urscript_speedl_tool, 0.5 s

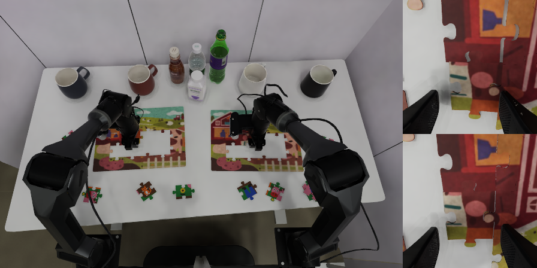R 180 826 335, -1 100 -1, 1 2 100, 55. L -225 833 336, 0 100 -5, -6 5 100, 55. Camera 848, 1 92 39, 100 -1 0

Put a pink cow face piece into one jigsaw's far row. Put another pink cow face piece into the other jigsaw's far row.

speedl(in_tool([0.000, 0.001, 0.000, 0.00, 0.00, 0.00]), a=5) # right
rq_move(114) # right
speedl(in_tool([0.000, 0.001, 0.000, 0.00, 0.00, 0.00]), a=5) # left
rq_move(114) # left
